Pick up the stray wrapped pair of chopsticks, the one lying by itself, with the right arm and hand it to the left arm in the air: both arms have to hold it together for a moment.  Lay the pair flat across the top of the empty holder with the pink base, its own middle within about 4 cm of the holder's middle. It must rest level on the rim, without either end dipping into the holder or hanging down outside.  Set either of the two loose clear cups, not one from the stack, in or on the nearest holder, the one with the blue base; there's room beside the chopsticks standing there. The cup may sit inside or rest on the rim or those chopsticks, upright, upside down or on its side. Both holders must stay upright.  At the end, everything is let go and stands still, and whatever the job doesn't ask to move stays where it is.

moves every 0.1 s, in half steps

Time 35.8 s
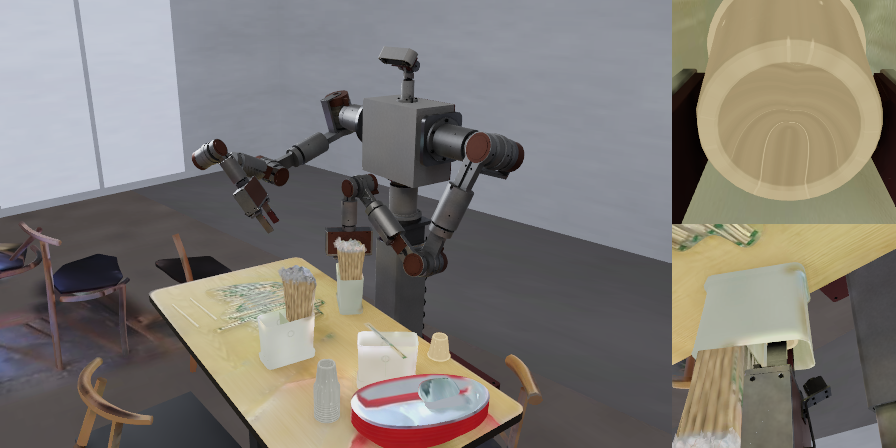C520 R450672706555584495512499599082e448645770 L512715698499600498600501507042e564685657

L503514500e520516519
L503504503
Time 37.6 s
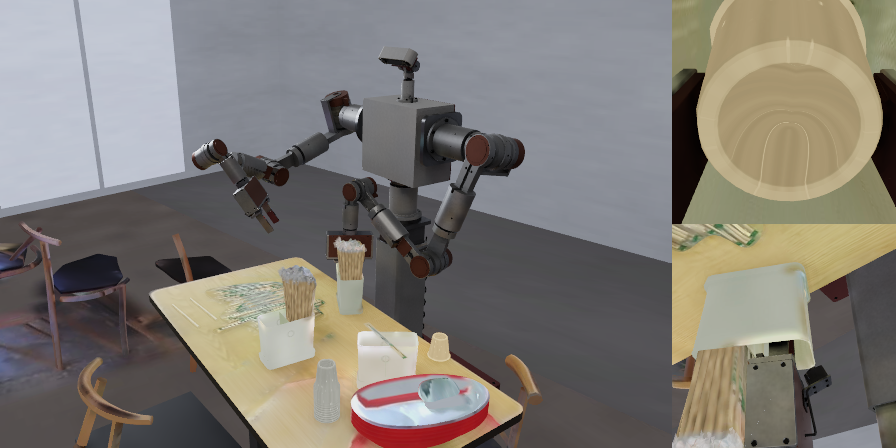C520 R450672706555584495512499599082e448645770 L512718698498600498600502507042e569689665

hold
L500500500500500500514
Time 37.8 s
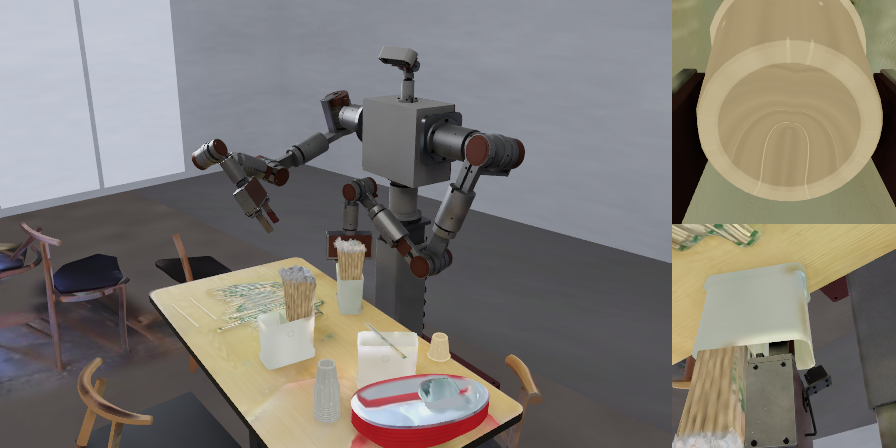C520 R450672706555584495512499599082e448645770 L512718698498600498600502507045e569689665

L500500500500500500507
hold
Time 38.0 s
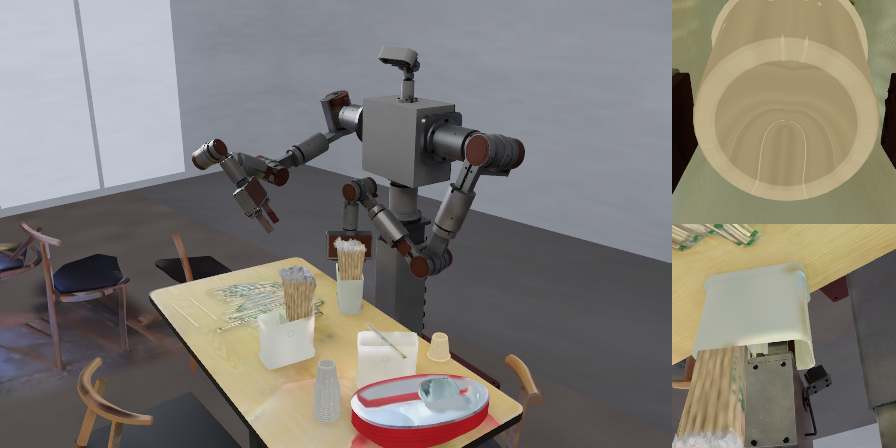C520 R450672706555584495512499599082e448645770 L512718698498600498600502507050e569689665

hold
hold
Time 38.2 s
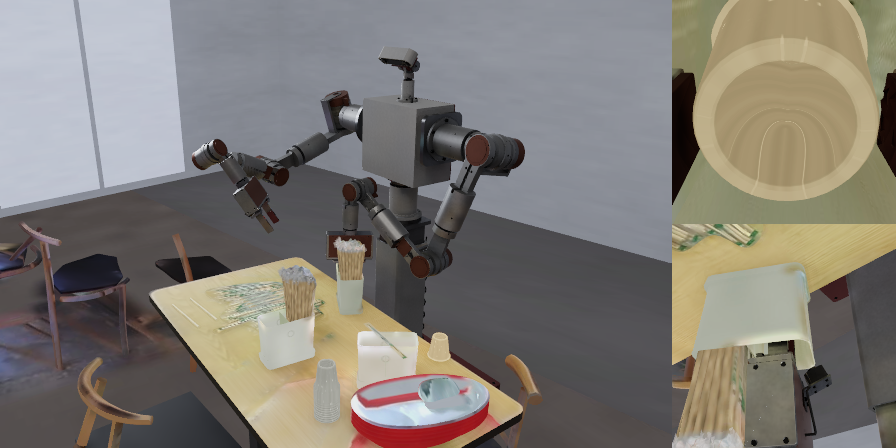C520 R450672706555584495512499599082e448645770 L512718698498600498600502507049e569689665

hold
L500486500500500497500
L499470499
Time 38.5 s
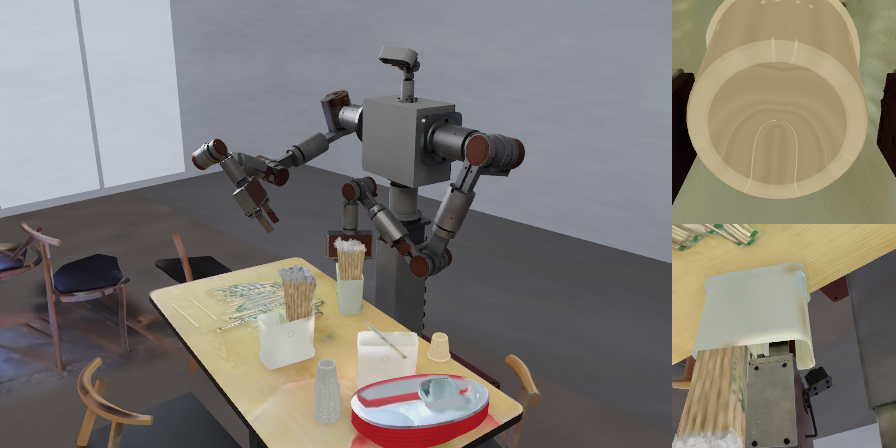C520 R450672706555584495512499599082e448645770 L512717698499600498600501507049e568688666

L494450500503500494500
L494438500504500490500
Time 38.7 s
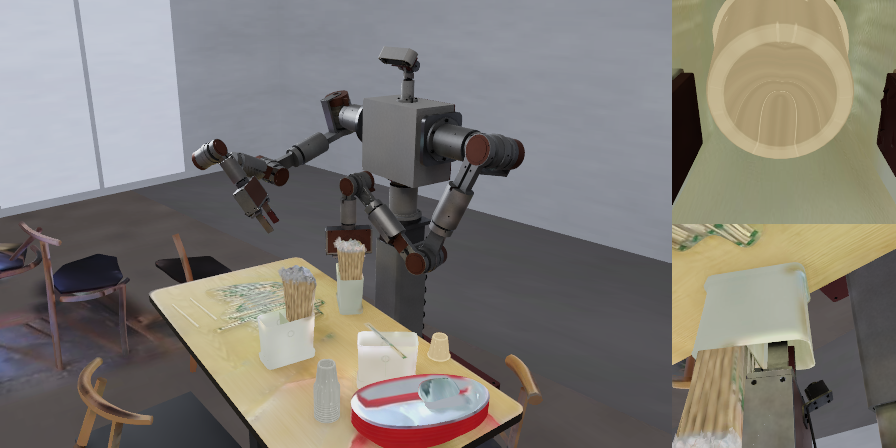C520 R450672706555584495512499599082e448645770 L512711698502600499600498507049e564686668

L496426502504500487500
L496418502502500486500
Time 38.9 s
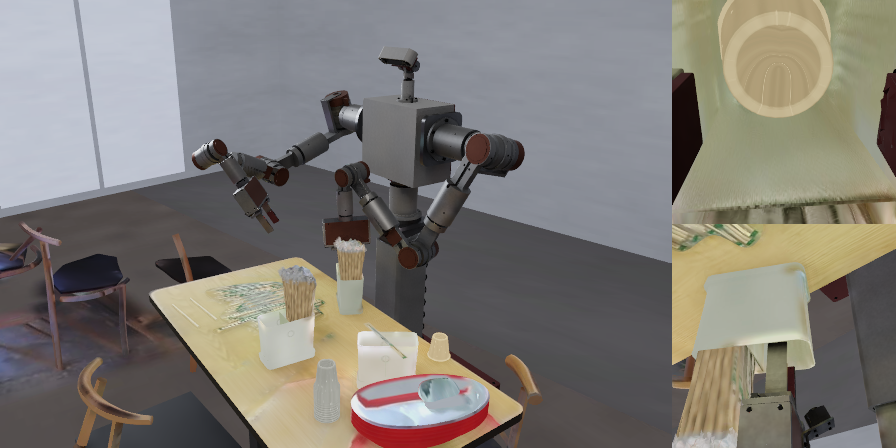C520 R450672706555584495512499599082e448645770 L512703698508600500600492506049e559683671

Re501502501 L494450503501500493521e453464486
Re501502501 L497486503501500499521e475480460
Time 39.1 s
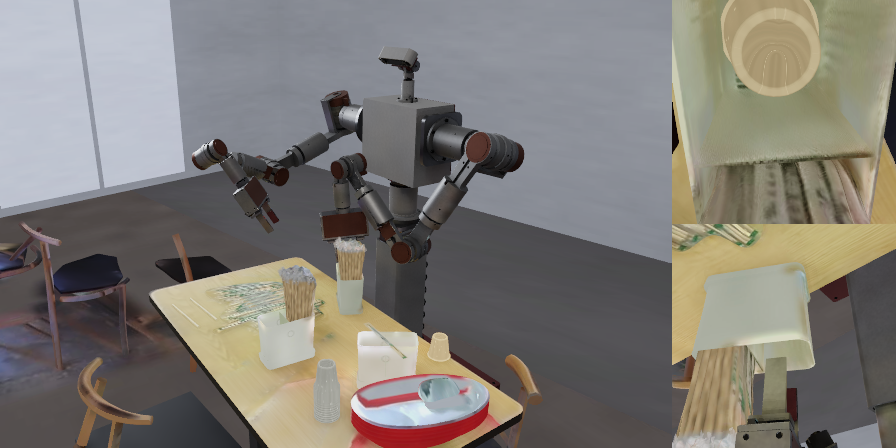C520 R450672706555584495512498599082e448645770 L511699698510600500599490507066e554679670

Re501502501 L500500497499502499507e489490465
L512464511501500490500
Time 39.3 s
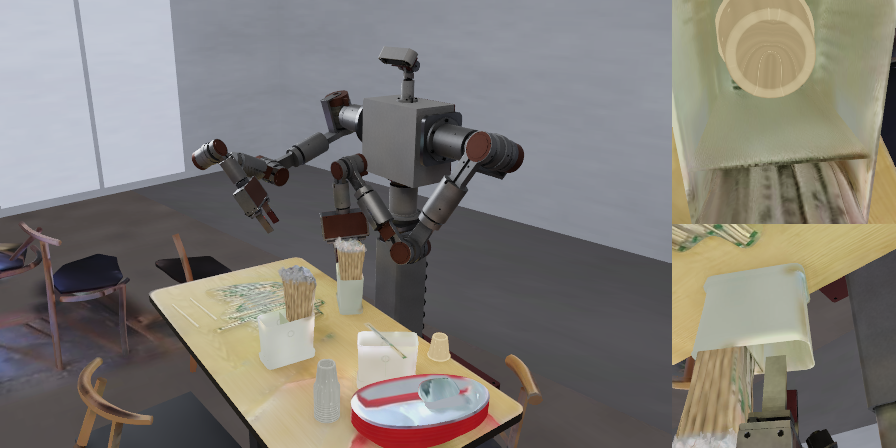C520 R450672706554584495512498599082e448645770 L512698699512599500599488506069e553677668

L522430521504500482500
L522434526504502482515e443446479
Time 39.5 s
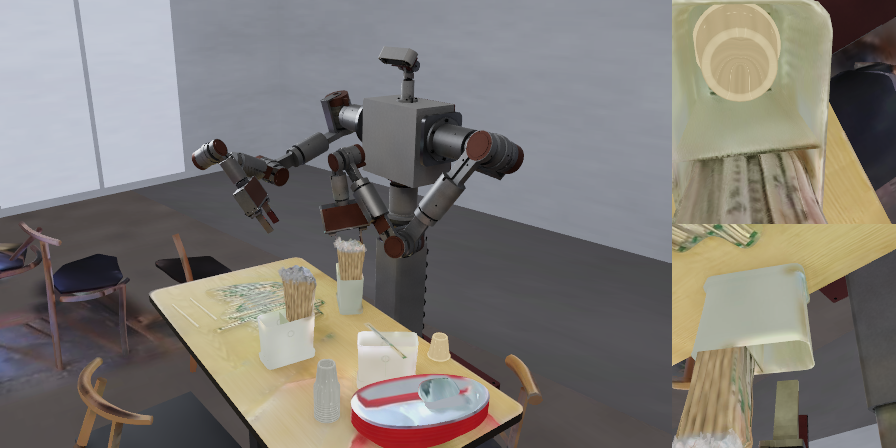C520 R450672706554584495512498599082e448645770 L515690702519598502598481506074e548673668

L520450519501502487515e454452464
L510474510500502494505
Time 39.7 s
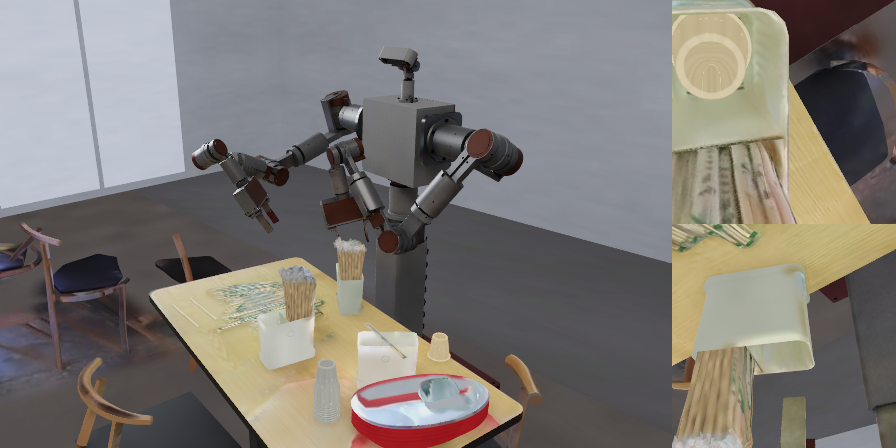C520 R450672706554584495512498599082e448645770 L517686703523597502597477506084e544669665

L501494501
hold
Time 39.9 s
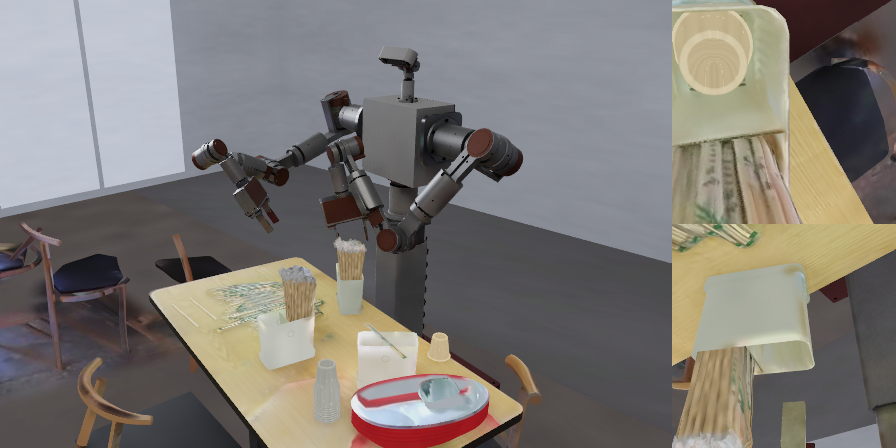C520 R450672706554584495512498599082e448645770 L516685703523597502597477506084e543668665

hold
hold
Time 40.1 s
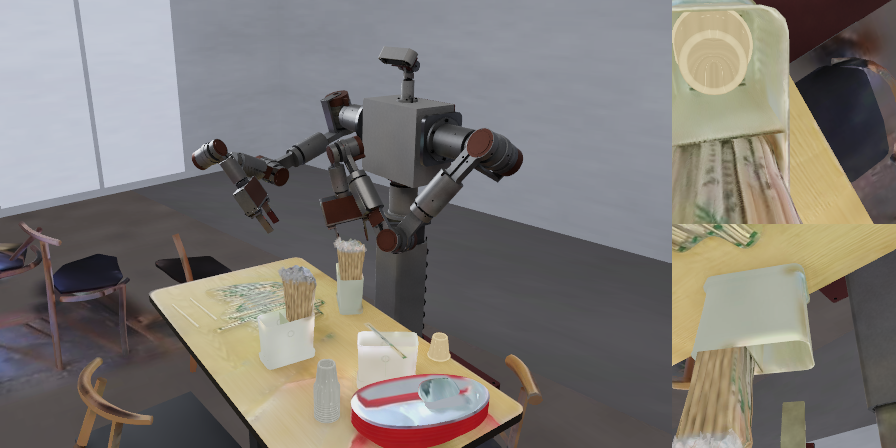C520 R450672706554584495512498599082e448645770 L516685703523597502597477506084e543668664

hold
hold
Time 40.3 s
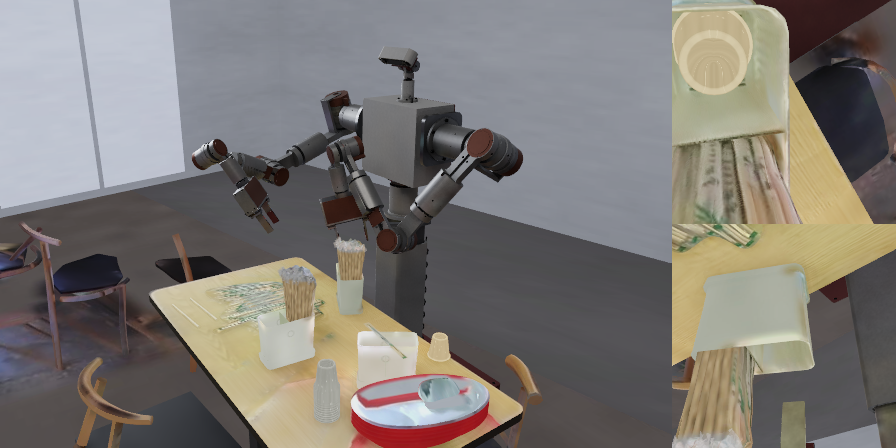C520 R450672706554584495512498599082e448645770 L516685703523597502597477506084e543668664

hold
hold
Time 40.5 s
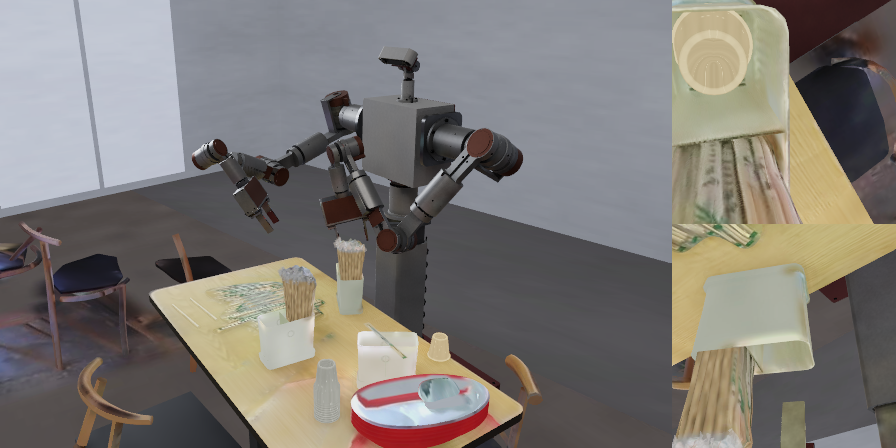C520 R450672706554584495512498599082e448645770 L516685703523597502597477506084e543668664

hold
hold
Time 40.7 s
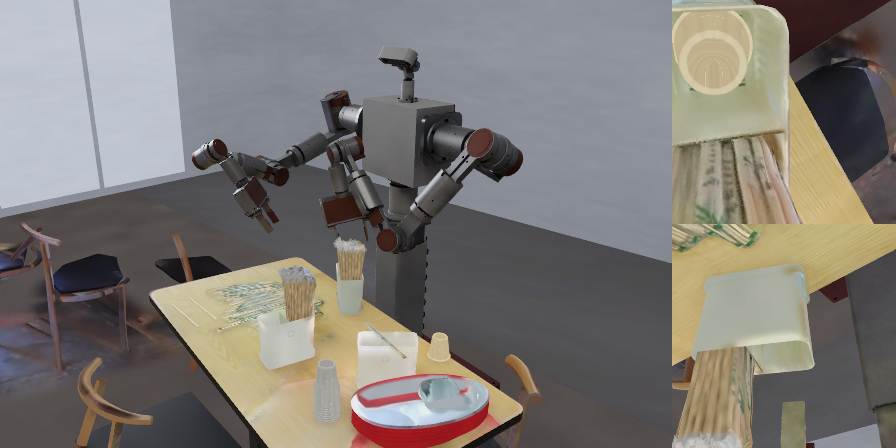C520 R450672706554584495512498599082e448645770 L516685703523597502597477506084e543668664

hold
hold
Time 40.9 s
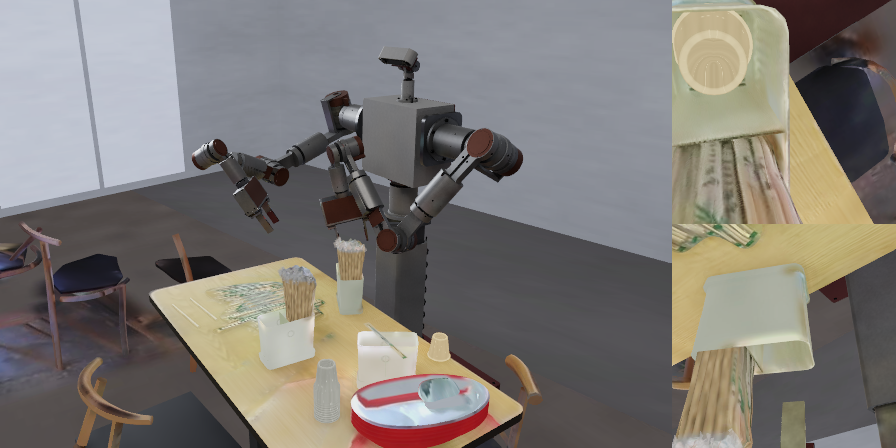C520 R450672706554584495512498599082e448645770 L516685703523597502597477506084e543668664

done
